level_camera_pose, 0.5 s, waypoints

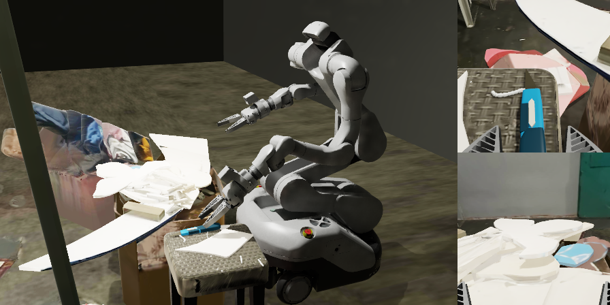R -25 629 2065, -88 37 -31, -33 2 95, 119. L -88 808 1494, -73 65 -23, -30 0 96, 58. Camera 854, 0 34 94, 100 0 0
R494657766412537469467502595119 L478702624427565477470500596058

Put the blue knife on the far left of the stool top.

L475708622427564476469500595015
